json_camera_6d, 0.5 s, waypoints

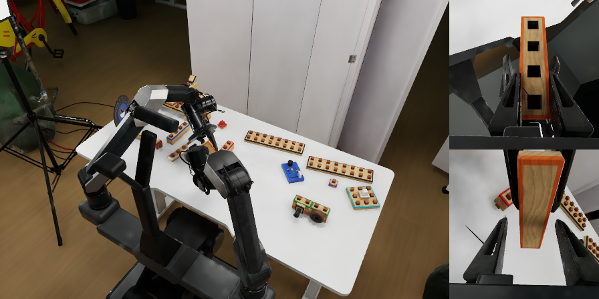R -36 32 1286, 19 -33 93, 80 -50 -34, 54. L -49 -1 1297, 47 87 -16, 80 -50 -34, 31. Camera 1042, 0 -72 -69
{"right": {"position": [-0.036, 0.032, 1.286], "rotation": [-0.573, -0.803, -0.166, 0.797, -0.499, -0.340], "gripper": 0.054}, "left": {"position": [-0.049, -0.001, 1.297], "rotation": [0.370, -0.034, 0.928, 0.800, -0.496, -0.337], "gripper": 0.031}}

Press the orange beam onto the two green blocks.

{"right": {"position": [-0.033, 0.026, 1.297], "rotation": [-0.570, -0.804, -0.169, 0.800, -0.496, -0.338], "gripper": 0.054}, "left": {"position": [-0.049, -0.001, 1.297], "rotation": [0.370, -0.034, 0.928, 0.800, -0.496, -0.337], "gripper": 0.000}}
